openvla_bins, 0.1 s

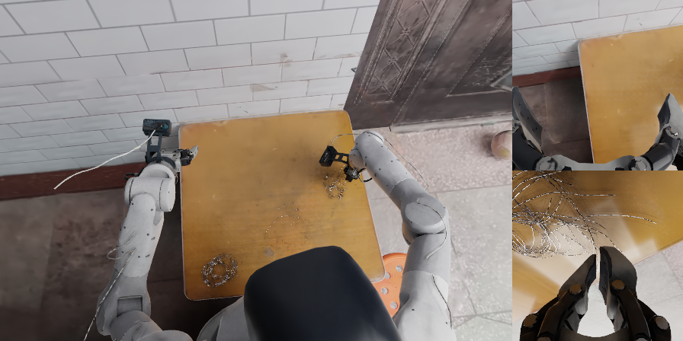R 343 20 1373, 1 34 94, 50 -81 29, 1. L -232 -69 1064, 4 -51 86, 100 2 -3, 126. Camera 1300, -2 -40 -91

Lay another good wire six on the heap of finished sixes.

129 129 130 128 128 128 0 128 128 128 128 128 128 255
